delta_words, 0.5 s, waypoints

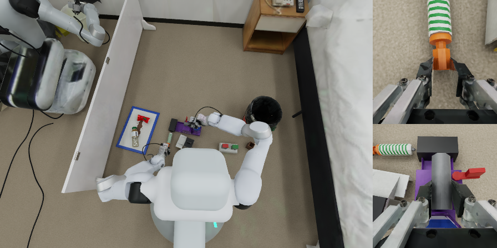R 22 1352 458, -62 77 14, 23 1 97, 24. L -154 1472 296, 14 83 54, 96 1 -27, 22. Camera 1491, 0 95 32, 100 0 0

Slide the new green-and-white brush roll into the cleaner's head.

R right 0 tipaway 0 close 24 L right 8 down 1 away 36 tipaway 0 close 22
